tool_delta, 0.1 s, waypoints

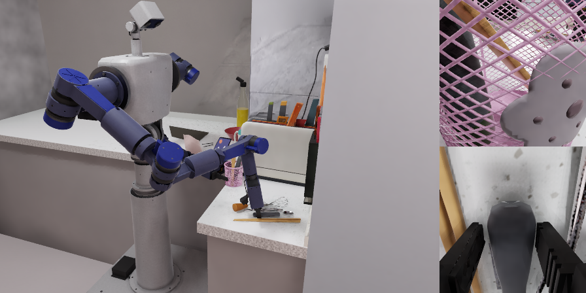R 143 656 1078, 20 98 0, -1 0 100, 30. L 53 633 1356, 76 8 -64, -64 -1 -77, 81. Camera 670, 0 34 94, 100 0 0

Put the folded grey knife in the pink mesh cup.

R500500500500500500497 L500500499499499501493
